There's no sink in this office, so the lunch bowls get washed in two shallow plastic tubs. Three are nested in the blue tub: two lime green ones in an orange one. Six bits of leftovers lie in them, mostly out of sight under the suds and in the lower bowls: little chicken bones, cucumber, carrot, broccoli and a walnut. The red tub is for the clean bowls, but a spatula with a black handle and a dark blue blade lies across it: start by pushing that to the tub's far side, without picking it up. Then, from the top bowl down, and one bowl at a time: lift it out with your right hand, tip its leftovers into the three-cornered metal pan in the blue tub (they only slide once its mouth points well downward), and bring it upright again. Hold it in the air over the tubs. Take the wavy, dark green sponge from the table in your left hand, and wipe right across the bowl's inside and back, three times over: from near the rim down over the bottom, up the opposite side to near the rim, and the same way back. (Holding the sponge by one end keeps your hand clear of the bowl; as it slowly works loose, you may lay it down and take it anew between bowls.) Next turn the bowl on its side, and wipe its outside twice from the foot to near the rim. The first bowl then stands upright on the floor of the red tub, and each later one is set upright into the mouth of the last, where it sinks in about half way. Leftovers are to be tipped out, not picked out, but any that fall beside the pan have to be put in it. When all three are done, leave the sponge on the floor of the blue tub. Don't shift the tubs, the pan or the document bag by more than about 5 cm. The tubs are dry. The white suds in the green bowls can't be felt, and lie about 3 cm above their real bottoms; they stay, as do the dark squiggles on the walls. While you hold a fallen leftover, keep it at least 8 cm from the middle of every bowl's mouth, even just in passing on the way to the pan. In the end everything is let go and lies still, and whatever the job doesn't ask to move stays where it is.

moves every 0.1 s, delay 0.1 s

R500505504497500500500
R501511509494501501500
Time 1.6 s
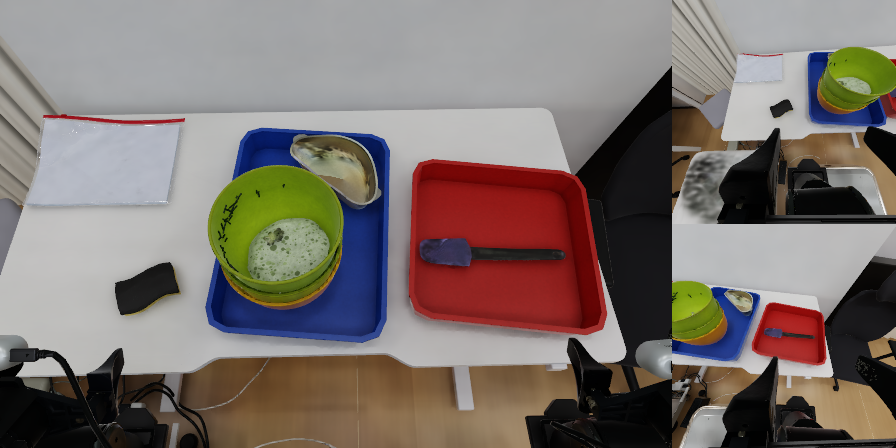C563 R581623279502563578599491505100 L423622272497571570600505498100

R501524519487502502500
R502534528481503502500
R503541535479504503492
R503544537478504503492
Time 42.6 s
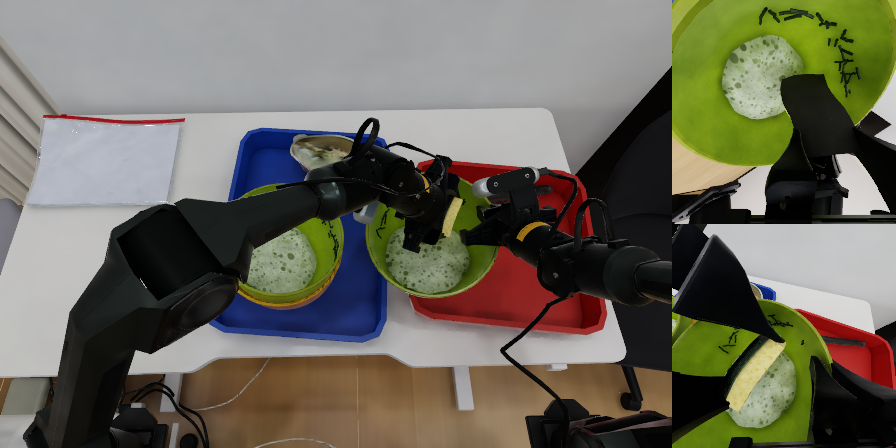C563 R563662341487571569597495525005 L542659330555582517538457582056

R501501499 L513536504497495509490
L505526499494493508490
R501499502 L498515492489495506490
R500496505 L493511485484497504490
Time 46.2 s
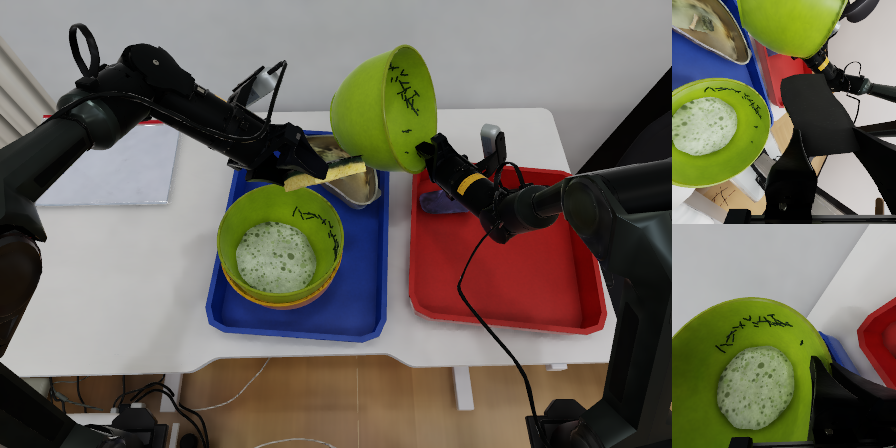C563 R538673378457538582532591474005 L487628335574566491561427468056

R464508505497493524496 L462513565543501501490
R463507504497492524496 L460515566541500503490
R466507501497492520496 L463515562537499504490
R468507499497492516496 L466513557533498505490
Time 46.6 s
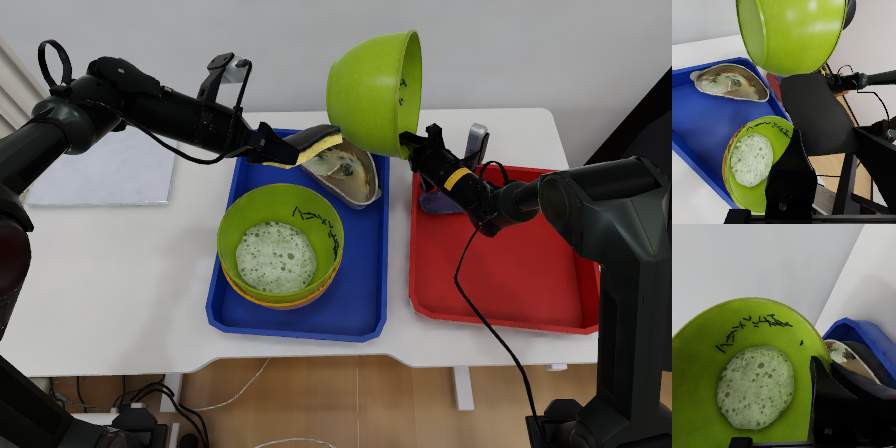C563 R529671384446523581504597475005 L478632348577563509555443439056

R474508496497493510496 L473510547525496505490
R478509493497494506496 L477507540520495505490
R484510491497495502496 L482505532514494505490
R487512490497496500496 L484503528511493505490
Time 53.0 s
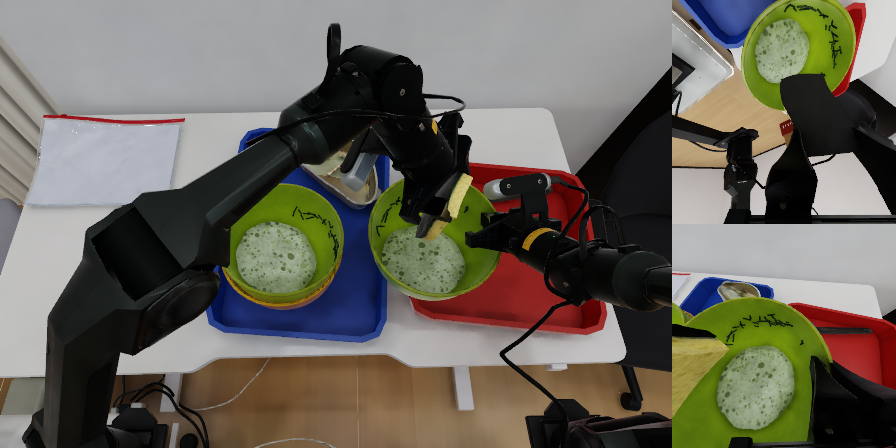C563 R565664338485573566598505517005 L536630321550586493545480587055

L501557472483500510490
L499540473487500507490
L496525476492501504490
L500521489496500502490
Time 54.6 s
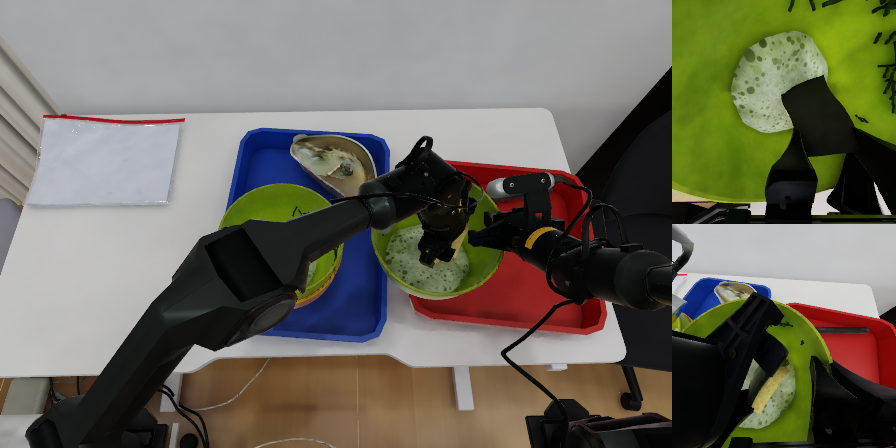C563 R566664338486573567599505516005 L546666327539591510550469581055

L499436525508501480490
R502503497 L500436518506498482490
R502503497 L501441514505497484490
R502503497 L500467508504497491490
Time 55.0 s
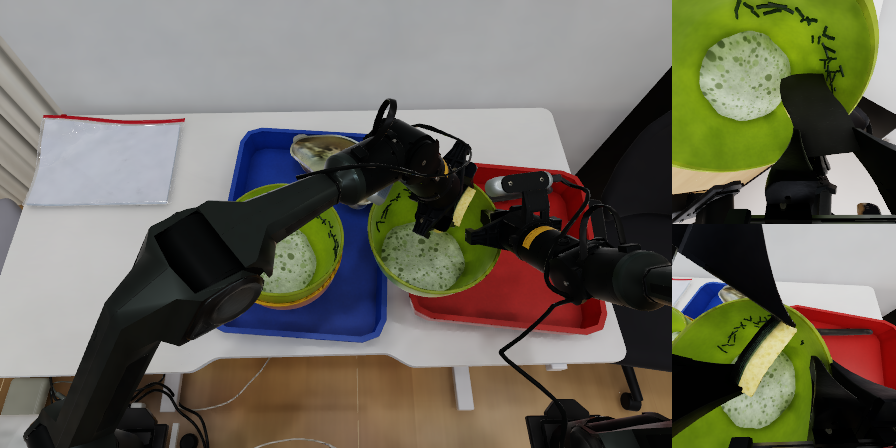C563 R565663339485572568599506516005 L546649333555582516544455578055

R502503497 L499488506504498495490
R502503497 L500516506503500502490
R501503498 L501536505503502508490
R500502499 L503553500500501513490
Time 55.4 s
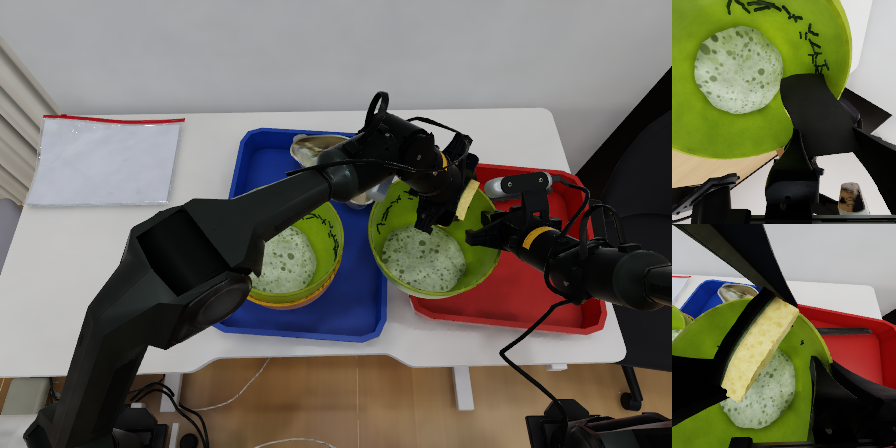C563 R565664338485573566599505516005 L546650333555582516544455577055

R500500500 L502564497498498516490
L494557492493494516490
R499497502 L485551488489491517490
R496491507505499502496 L475544481481491516490
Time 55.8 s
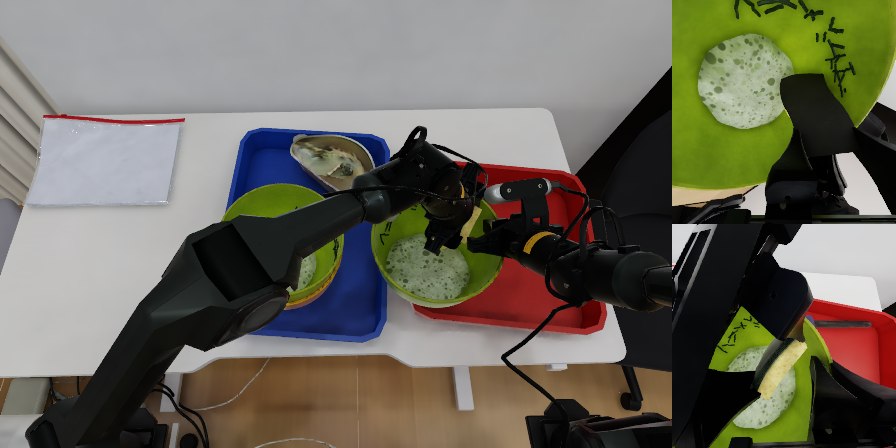C563 R567667335487577562599504516005 L550661328545588514548463580055

R495488510506499502496 L467540473474493516490
R497487512506500502496 L464532464472496514490
R499488512506502502496 L467521459472499510490
R503501501 L479481466480500500490
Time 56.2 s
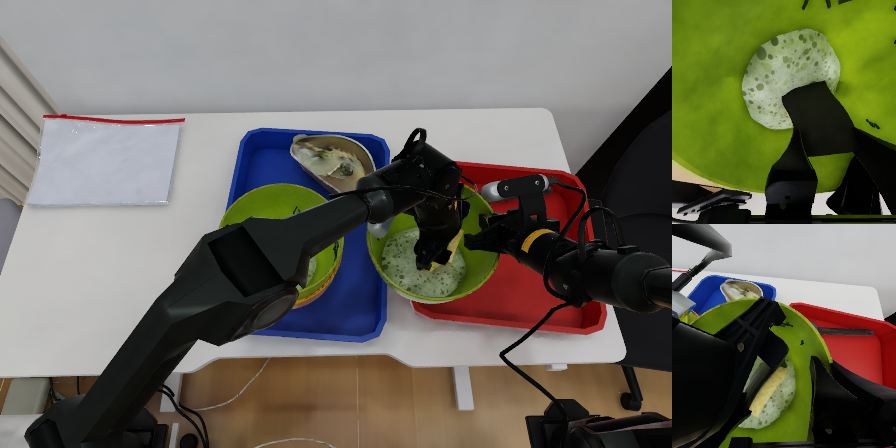C563 R564664338484573566598504520005 L543667322535594498546485588055

R503502500 L480462464482502496490
R502502499 L481451473487502494490
R502503498 L481447480490501494490
R502504498 L485460485493500497490
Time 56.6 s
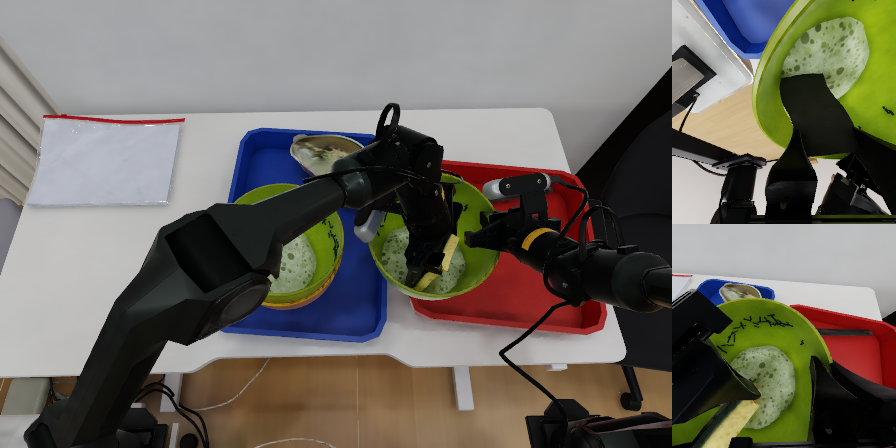C563 R564663338485572568598505518005 L538655314539590483546496589055

R502504497 L488473489495500498490
R501504497 L492486492496500500490
R501504497 L494494494496500500490
R501503497 L495497495497500500490
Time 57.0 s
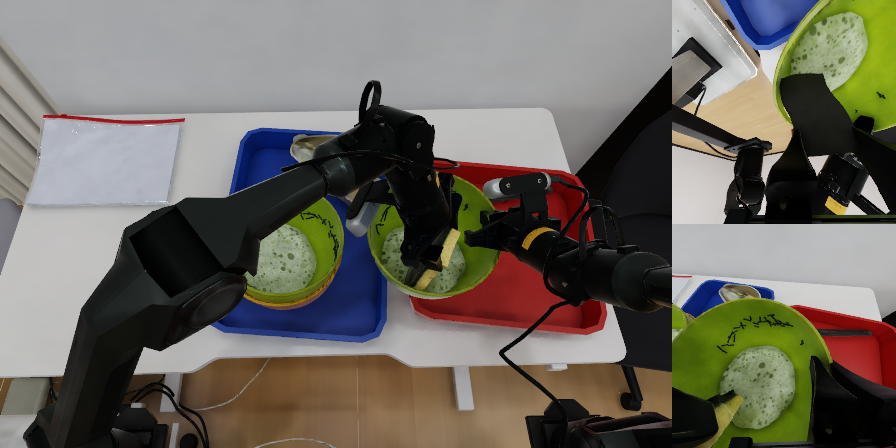C563 R565663339485572568598505517005 L536647312542589481546497589055

R501503497 L495497495497500500490
R501503497 L495497495
R501503498 L496497495
R501503498 L496499495
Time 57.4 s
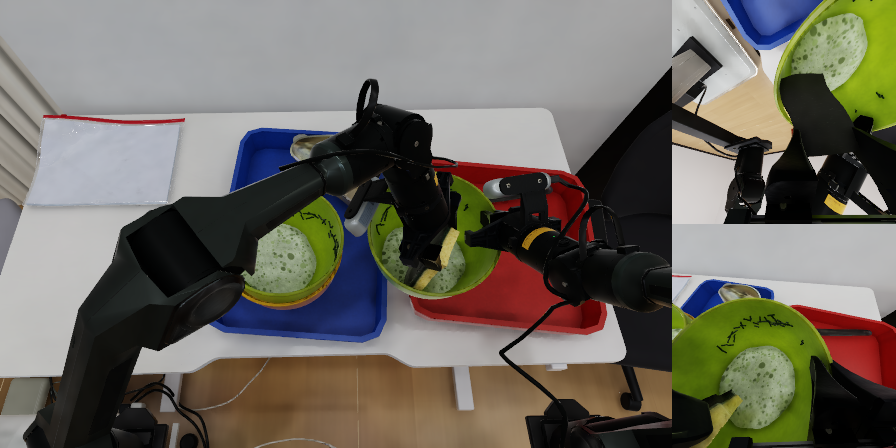C563 R565663338485572568598504517005 L536646312542588481546497589055

R500502498 L497499496
L498500496
L498501497
L498501497
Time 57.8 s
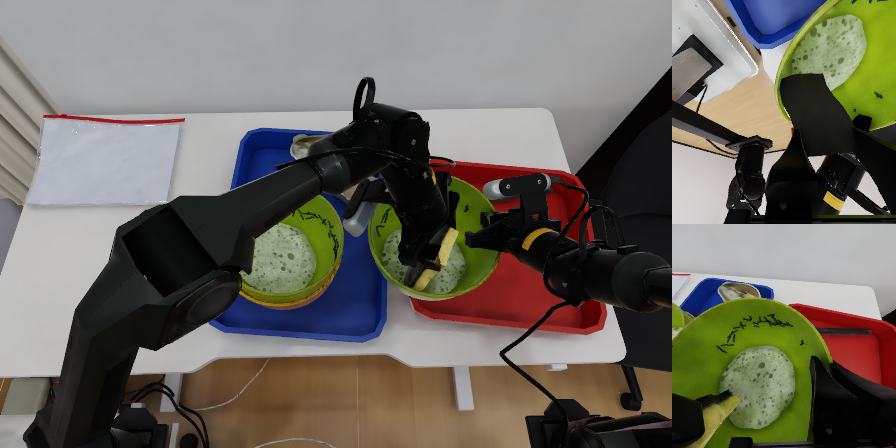C563 R564664338485573567598504518005 L535646311543588479546499589055

L499500497
L499500498
L499500498
L499500498
hold
L501507501
L503513503500499501490
L509531507502499503490
L515549511503499506490
L517561519508499508490
R500498502 L517565526513498509490
R500497503 L516550534518498506490
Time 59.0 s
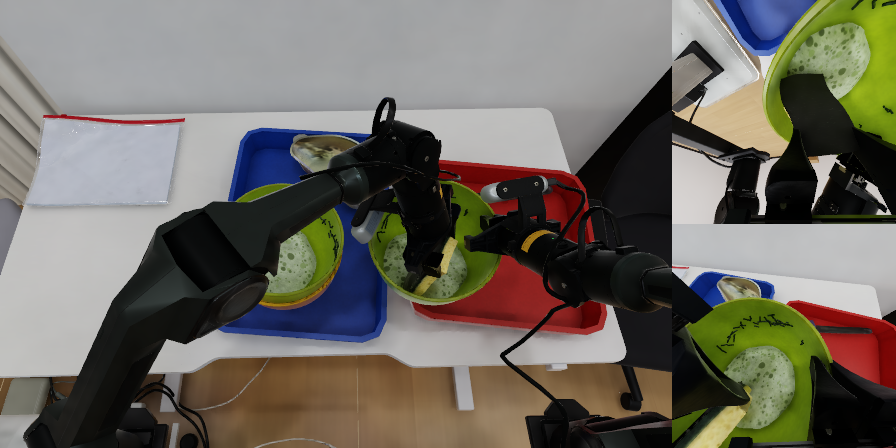C563 R565665337485574566598502519005 L538658313536591480546501589055

R500496503501501502496 L515536540522498503490
R499496503 L519518543526500497490
R498497503 L524507546529503491490
R497497502 L524487547528506485490
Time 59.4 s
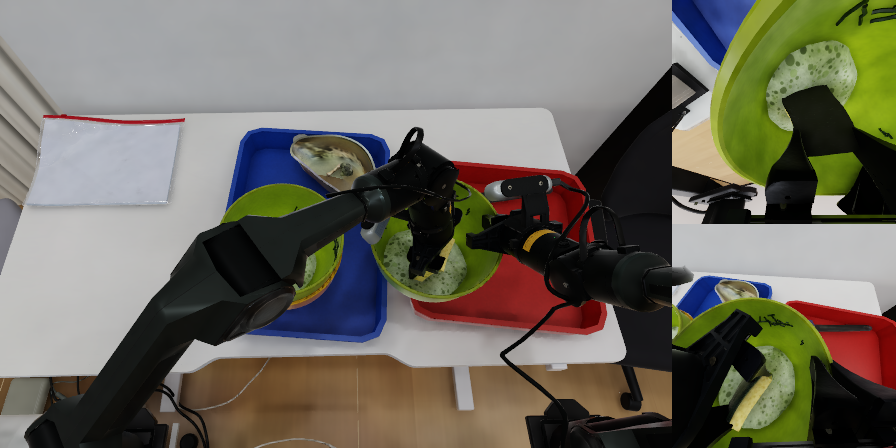C563 R566665338486574566599505515005 L540668320530595496546489588055

R496499500 L522471549526508481490
R494500498 L517453547523507477490
R496500498 L513439543518504476490
R500501498 L509434533513499477490
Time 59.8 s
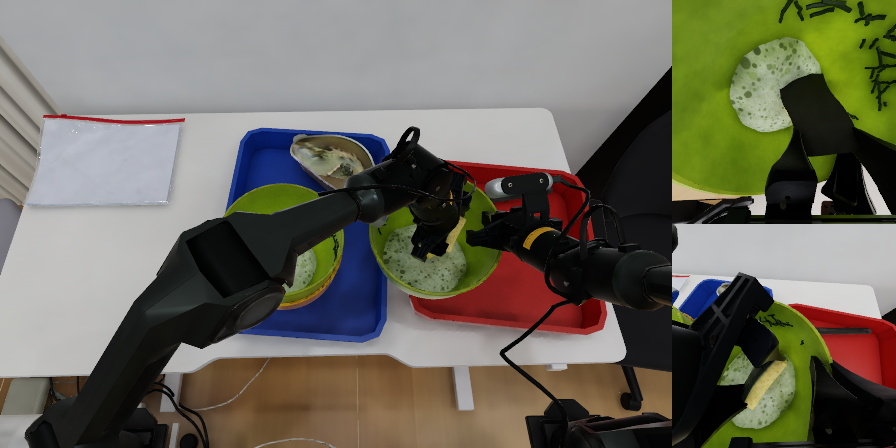C563 R564664338485573567598505517005 L544660329545588511550465579055

R502502498 L507435525510496479490
R502502498 L507454518508496485490
R502502498 L506471517508497490490
R502502498 L506500516508499497490
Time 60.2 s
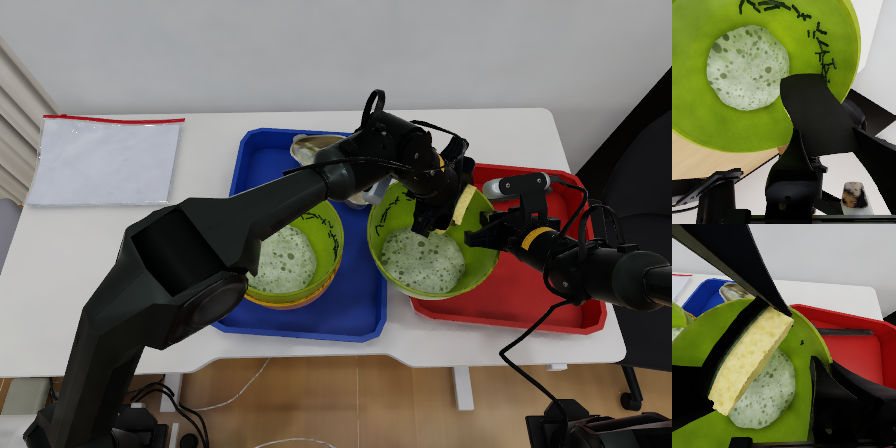C563 R564664338484573567598505518005 L544647331556582513543457580055

R502502498 L507521515508501501490
R502502498 L508542513507501507490
R502502498 L509556510506500511490
R502502498 L508554503501496512490
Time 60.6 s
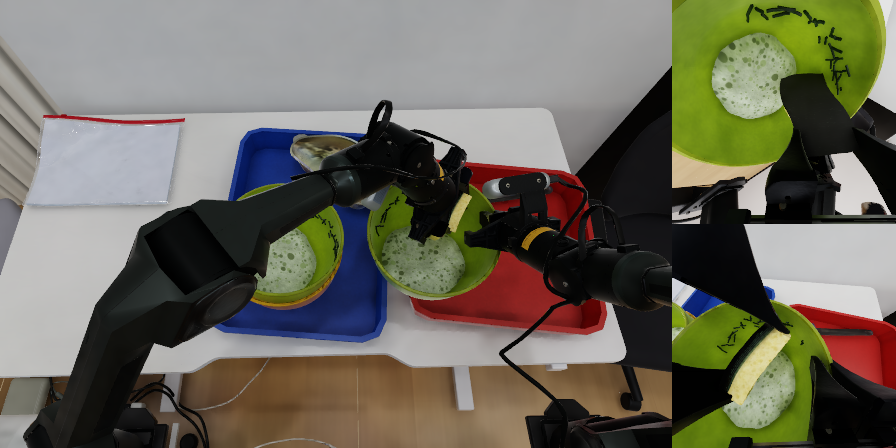C563 R564664338484573567598505518005 L544656330550586512547461579055

R501502499 L506548497497493512490
R501501499 L500529491491492510490
L492518485486492509490
R499497503 L488510479483495506490
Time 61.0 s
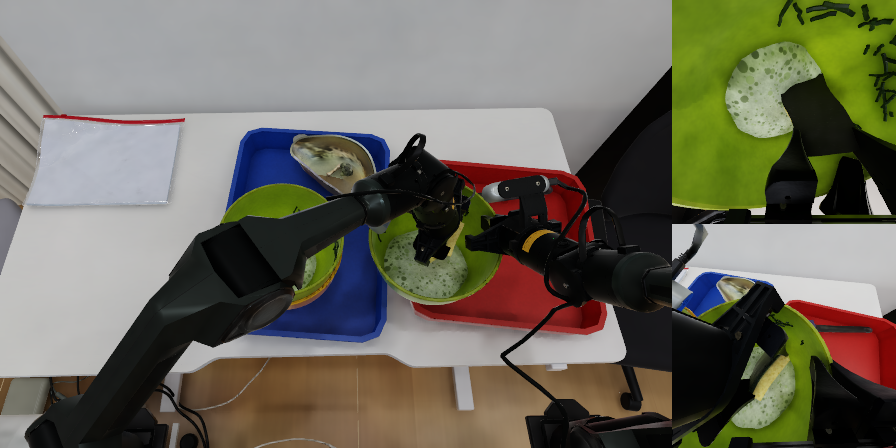C563 R565665337485574565598503518005 L544669326536593506547476585055

R499496504502501502496 L490505476482498503490
R498496505502501502496 L491488476484499497490
R499495505502501502496 L491470476486501493490
R499496505 L490455483491500490490
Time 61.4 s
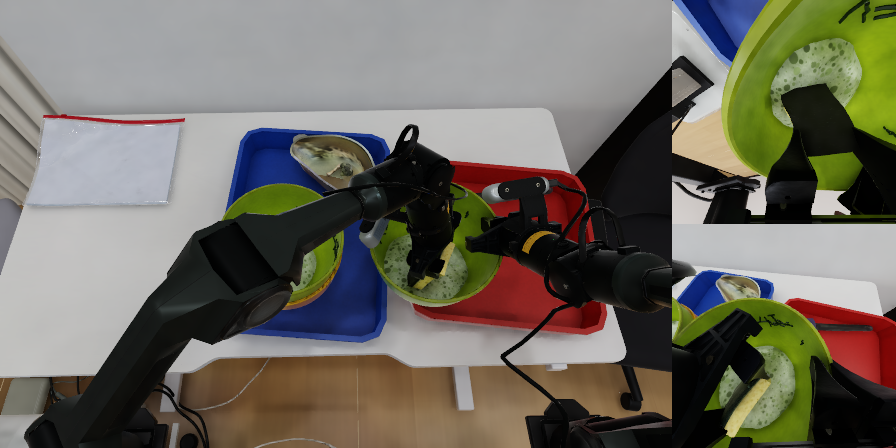C563 R565666336485575565598504518005 L539666316532594487546497589055

R499496505 L488447486493500490490
R500496504 L491454490496499493490
R500498503 L493464493497499495490
L499475502499499497490
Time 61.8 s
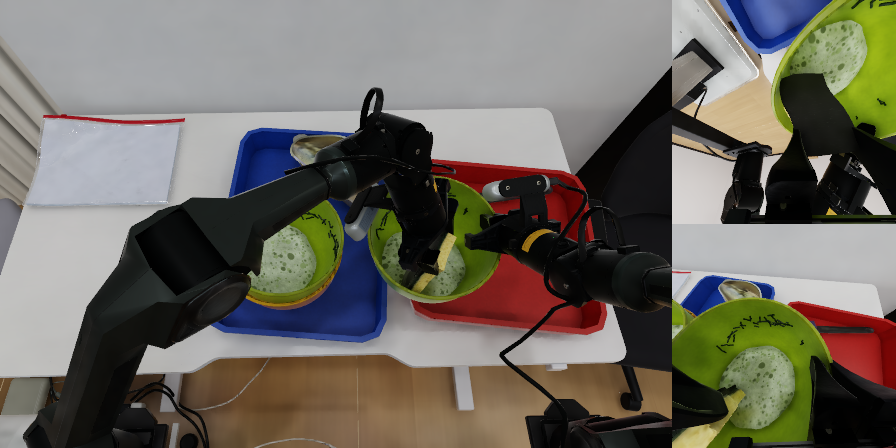C563 R564664338484573566598505518005 L535649312541589480546499589055

L505480508500499497490
R501501499 L506465507503496495490
R502502498500500499496 L505451507506493492490
R499502500499503503496 L501438507510497486490
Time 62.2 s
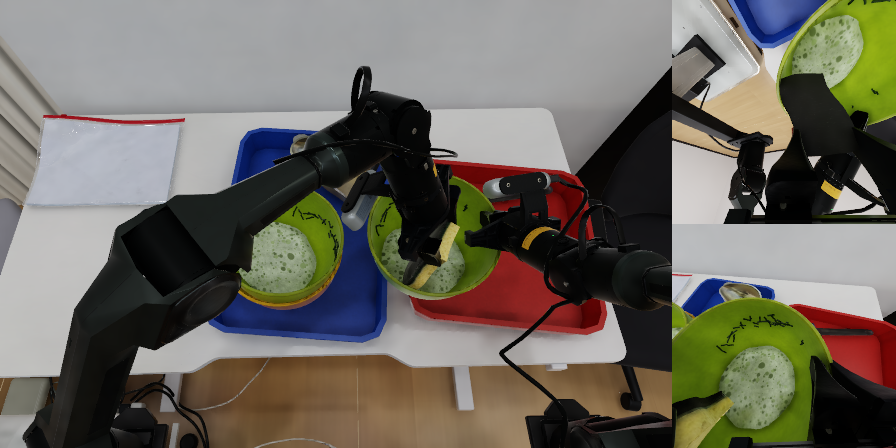C563 R564664339484573567598505518005 L535641312543588480545499589055

R497502503499507508496 L498430508513502480490
R493503507499512515496 L496442512515510478490
R490505511499515520496 L493456517516515477490
R487506514499516524496 L491471522518517477490
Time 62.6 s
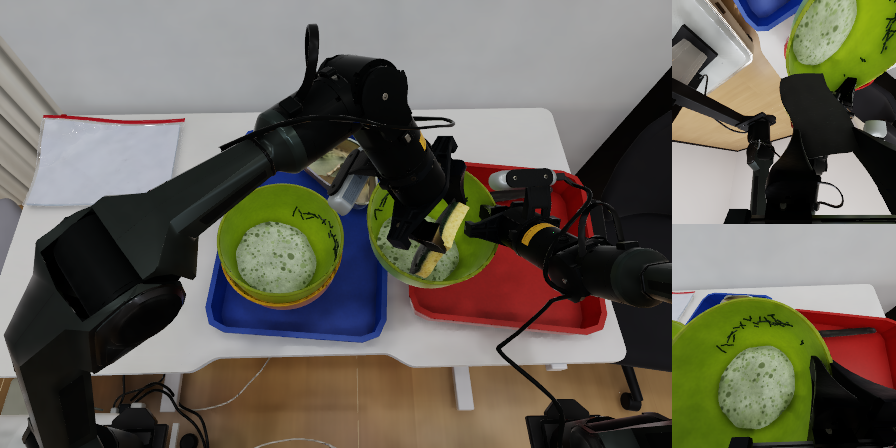C563 R564663341484570570599515508005 L531621309555582481551486585055

R484506515499515525496 L490480524519518477490
R482506517499514525496 L488486525520518478490
R481506518499513524496 L487489524521518479490
R480507519499512524496 L485493525523517481490
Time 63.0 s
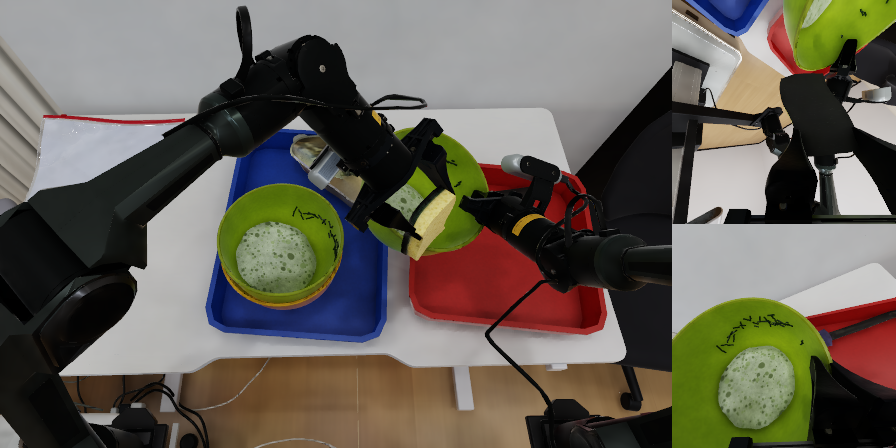C563 R561664347480564574590542489005 L524617311566571475564464567055

R480507520499512524496 L482496525524516482490
R480507522498510524496 L479499526526516483490
R480506524498509523496 L476501527528516484490
R479506524498507523496 L472504530531516487490
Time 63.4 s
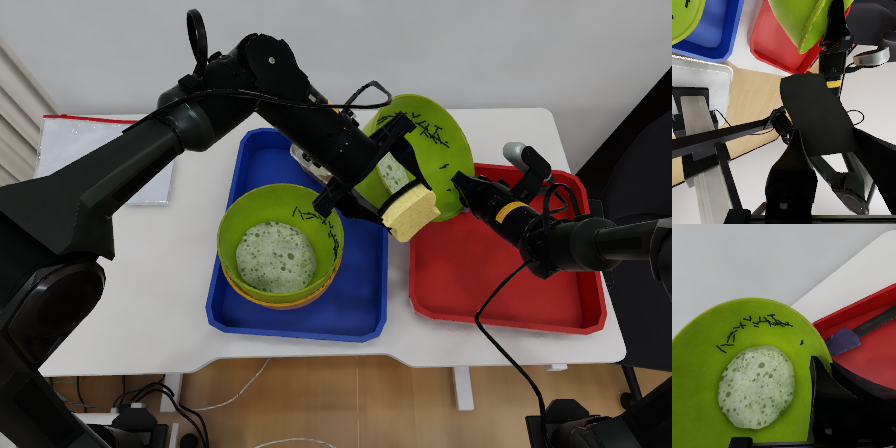C563 R555665356475557578573564477005 L517617315573563472568440542055

R477507524499504522496 L469506531533515489490
R475507523499502521496 L466509535535514491490
R475507522499500520496 L464511538537513492490
R474506520500499520496 L462513543539511494490
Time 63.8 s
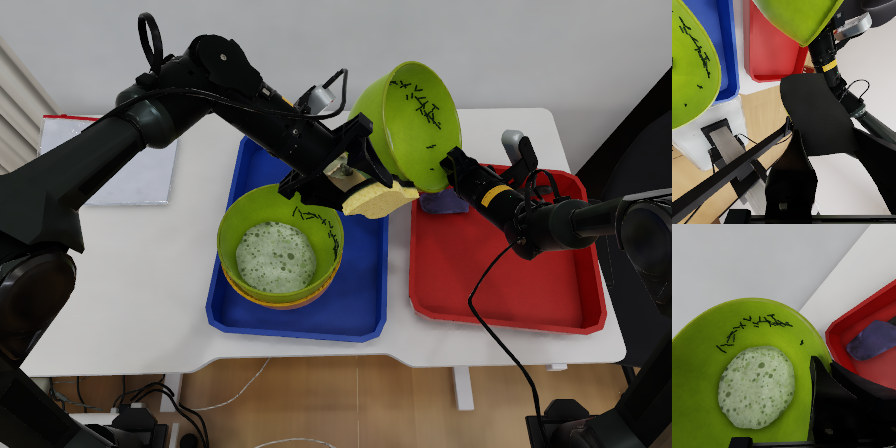C563 R548666366468550580552580471005 L506620321574562475565425507055

R474506519500498520496 L461514547540509495490
R474506518500496520496 L461515553541506496490
R473506518501495520496 L460515558542504497490
R472506516501495520496 L459515561542502499490
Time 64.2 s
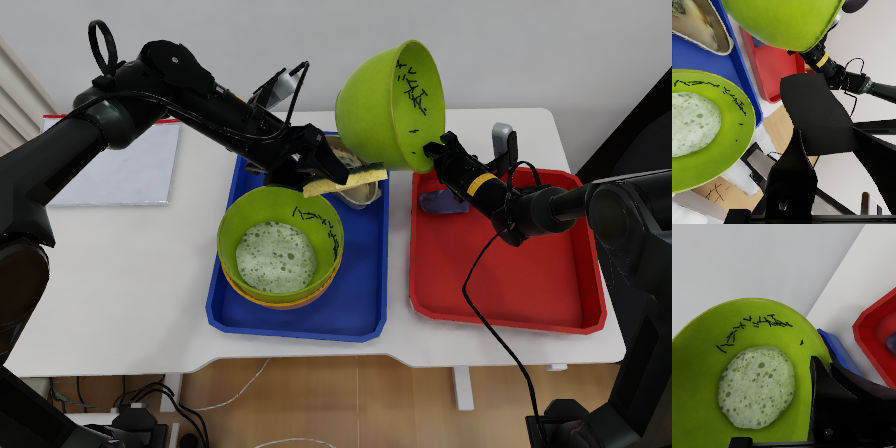C563 R540667374458540581532591472005 L494625330575564485558425469055

R471506515500495520496 L458514562542500500490
R470506513500494521496 L458514563540499501490
R467505512500493521496 L458514564539498502490
R467504508500493518496 L463514559534497503490
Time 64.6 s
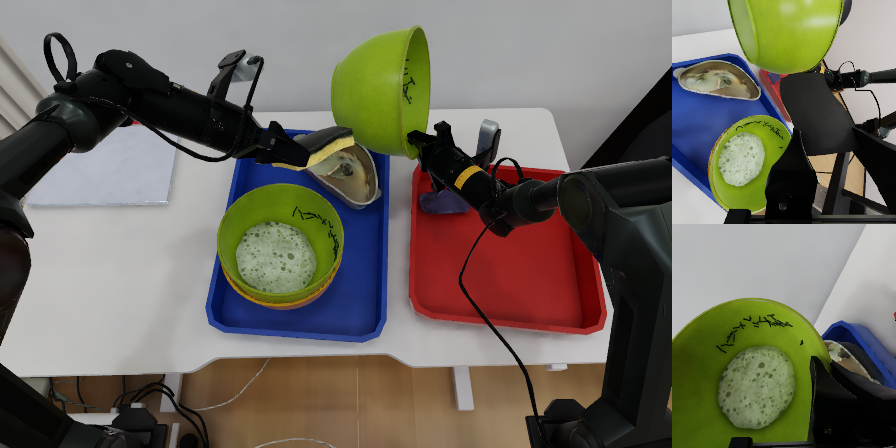C563 R532668381448527581509596474005 L482628345577563506553441439055

R469503504500493516496 L467516553529496504490
R475503500500494511496 L473514543521495504490
R479504497500494507496 L479512534516495504490
R485504496500495503496 L484510526510494504490
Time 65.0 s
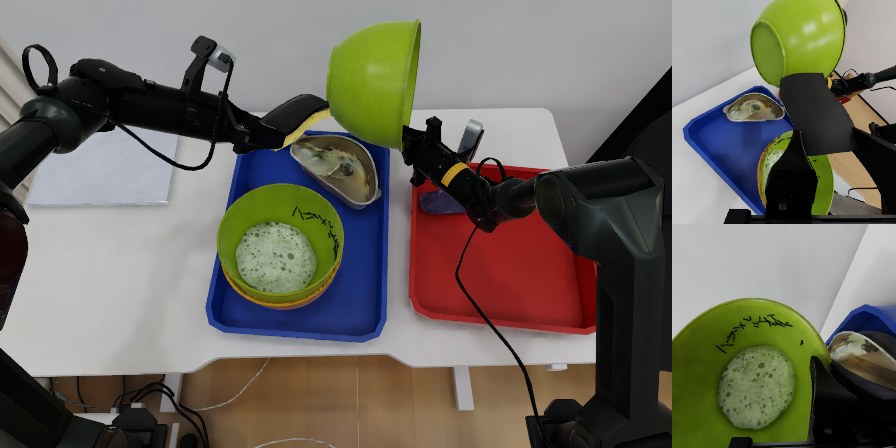C563 R525668385441516579492596475005 L473630357578559522551460424055

R488504494500496501496 L487508522507494504490
R490505494499497500496 L488508519505494504490
R490505494499497499496 L489508518504494504490
R490505493499497499496 L489507518504494504490
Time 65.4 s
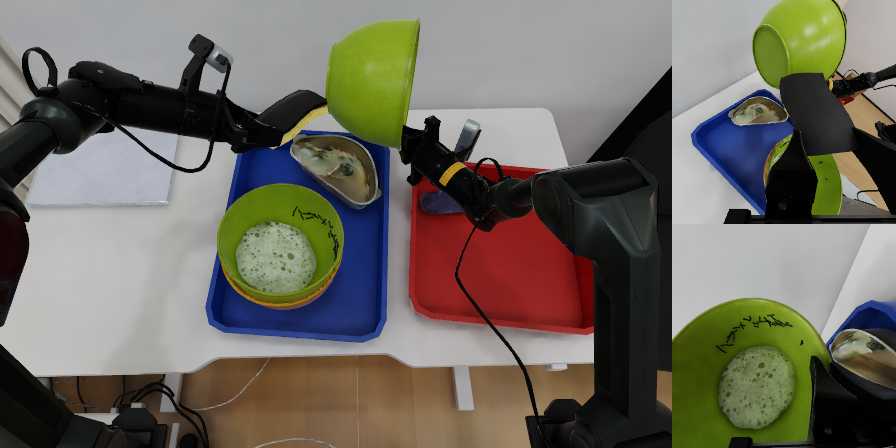C563 R524667385440515579491596475005 L473630358578558523551462423055

R490505493499497499496 L489507518504494504490
R492505494 L490505516504495503490
R495505496 L492502512504496503490
R498504497 L496500508503498502490
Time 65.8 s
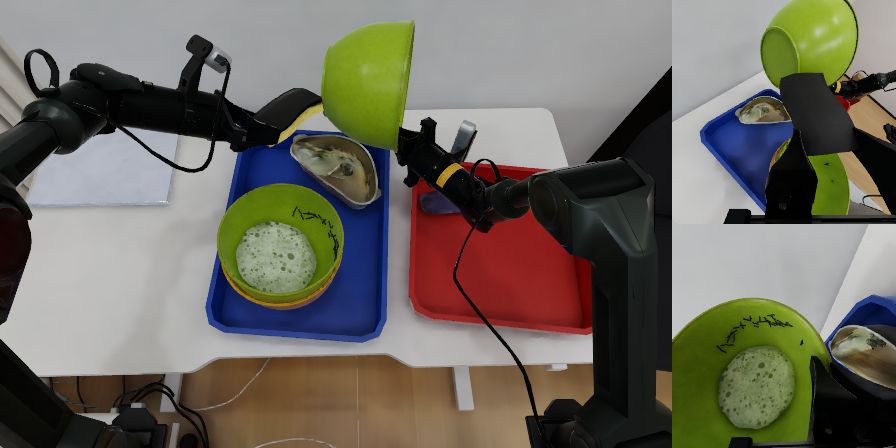C563 R522668384438515577492596474005 L471632360576560527555464424055

R501502499 L499499504
hold
hold
hold
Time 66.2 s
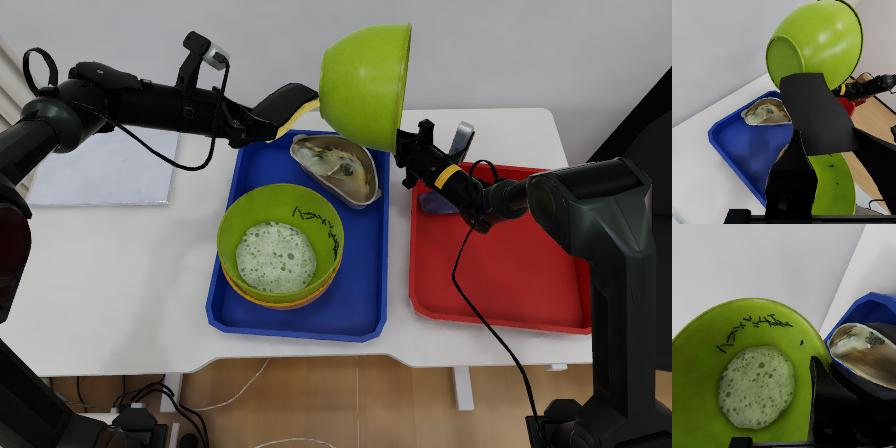C563 R521668384438516577492596474005 L470632362574560529556467425055

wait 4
L502499502499501500490
L505498504497502501490
L510497506494504503490
L516497505491507504490
L518498502489508506490
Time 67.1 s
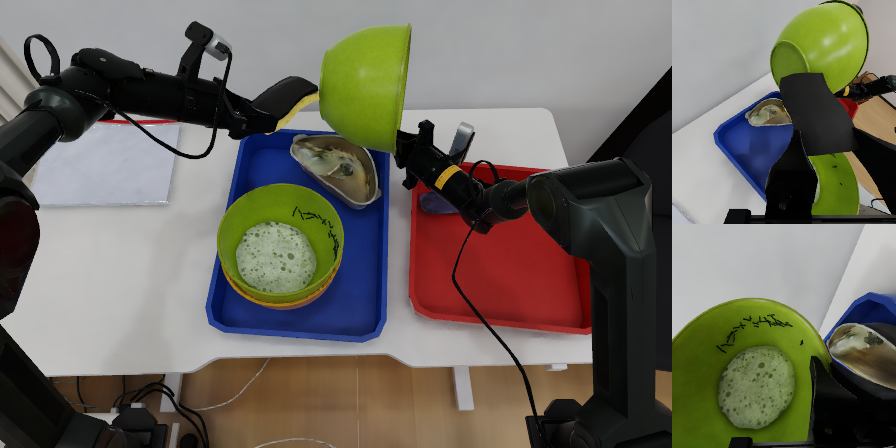C563 R521669383438516577492596474005 L470631366573563527556468424055

L516500501488507507490
L512502500489504507490
L510504499490503507490
R497499499 L514502490492500506490
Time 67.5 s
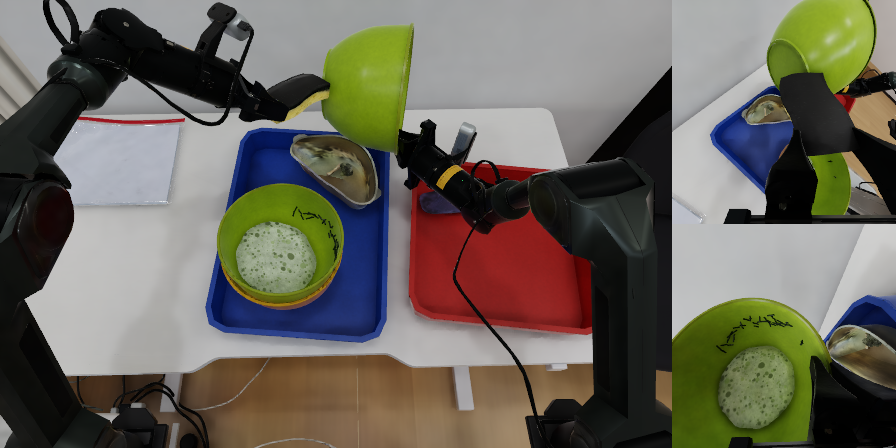C563 R522669384439516577492596474005 L474630369569570518555465424055

R496498499 L519499482494499504490
R496497499 L532493470496496504490
R497497500 L544486461497493504490
R496497499 L551483460499491504490
